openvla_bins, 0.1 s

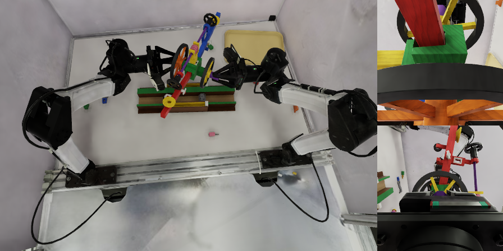R 92 -166 709, -100 8 -4, 1 -36 -93, 21. L -48 -225 730, 99 -10 4, 0 35 94, 44. Camera 885, -2 -36 -93

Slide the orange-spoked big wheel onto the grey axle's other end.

128 129 127 129 127 127 0 121 130 126 126 128 130 120
